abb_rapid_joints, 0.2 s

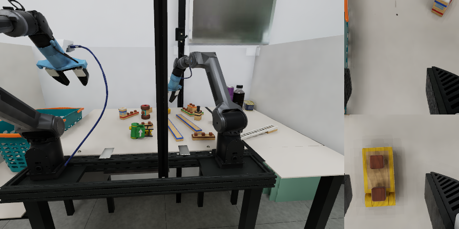R joints 12 129 -115 14 59 -36, 523 -114 75, 31 28 -91, 70 -72 1, 59. L joints 3 41 -49 -9 61 12, 218 272 235, 66 -7 -75, -9 -100 1, 59. Camera -494 -54 318, 95 -8 -31, -9 -100 0
T_ROB_R: MoveAbsJ [12.5,129.5,-115.1,13.9,58.8,-36.5], vmax, fine, tool0;
T_ROB_R: g_MoveTo 59.2;
T_ROB_L: MoveAbsJ [3.3,41.2,-48.5,-9.2,60.8,11.6], vmax, fine, tool0;
T_ROB_L: g_MoveTo 59.3;

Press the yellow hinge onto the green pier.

T_ROB_R: MoveAbsJ [13.3,130.9,-116.2,14.4,59.1,-37.2], vmax, fine, tool0;
T_ROB_R: g_MoveTo 59.9;
T_ROB_L: g_MoveTo 60.3;
